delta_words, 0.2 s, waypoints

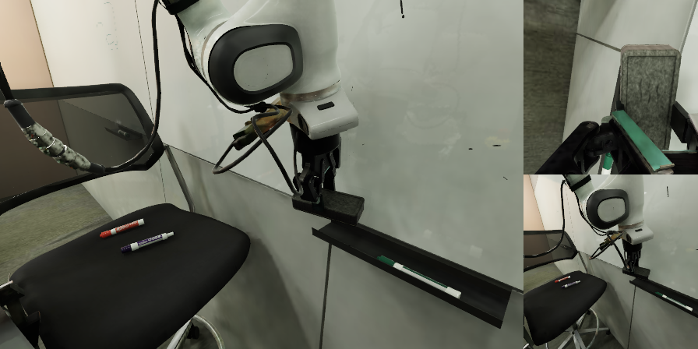R 114 231 464, 23 95 23, 54 -32 78, 47. Camera 310, 0 37 93, 100 1 0

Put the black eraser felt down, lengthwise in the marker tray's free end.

R right 33 down 15 tipaway 1 cw 7 tipleft 2 close 40
